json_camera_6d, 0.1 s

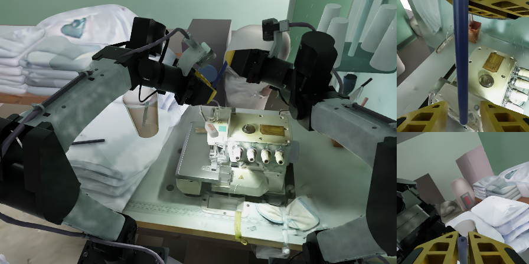R 75 -172 630, -83 -43 37, 49 -22 85, 8. L 25 -103 669, 82 12 55, 37 63 -69, 29. Camera 699, -5 -73 -68
{"right": {"position": [0.075, -0.172, 0.630], "rotation": [0.280, -0.878, -0.388, 0.487, -0.218, 0.846], "gripper": 0.008}, "left": {"position": [0.025, -0.103, 0.669], "rotation": [0.431, -0.770, -0.471, 0.366, 0.626, -0.689], "gripper": 0.029}}

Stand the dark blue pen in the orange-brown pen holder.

{"right": {"position": [0.075, -0.171, 0.630], "rotation": [0.280, -0.879, -0.387, 0.485, -0.218, 0.847], "gripper": 0.000}, "left": {"position": [0.022, -0.103, 0.667], "rotation": [0.430, -0.770, -0.472, 0.367, 0.627, -0.687], "gripper": 0.030}}
